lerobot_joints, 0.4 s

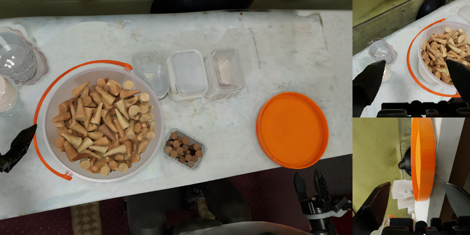R joints 22 -15 -40 38 63 47 72, 119 -289 30, 99 13 -8, -8 -1 -100, 75. L joints 21 83 63 5 -31 53 -81, 232 346 279, 69 -38 -62, -47 -88 2, 82. Camera 153 199 704, 17 -21 -96, -4 -98 21
{"right_j1.pos": 22.4, "right_j2.pos": -15.3, "right_j3.pos": -39.8, "right_j4.pos": 38.3, "right_j5.pos": 62.7, "right_j6.pos": 46.8, "right_j7.pos": 72.3, "right_grip.pos": 91, "left_j1.pos": 21.0, "left_j2.pos": 83.2, "left_j3.pos": 62.6, "left_j4.pos": 4.6, "left_j5.pos": -31.3, "left_j6.pos": 52.8, "left_j7.pos": -81.4, "left_grip.pos": 100}

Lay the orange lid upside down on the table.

{"right_j1.pos": 26.4, "right_j2.pos": -15.3, "right_j3.pos": -40.4, "right_j4.pos": 34.7, "right_j5.pos": 63.8, "right_j6.pos": 48.9, "right_j7.pos": 73.5, "right_grip.pos": 92, "left_j1.pos": 21.0, "left_j2.pos": 83.2, "left_j3.pos": 62.6, "left_j4.pos": 4.6, "left_j5.pos": -31.3, "left_j6.pos": 52.8, "left_j7.pos": -81.4, "left_grip.pos": 100}
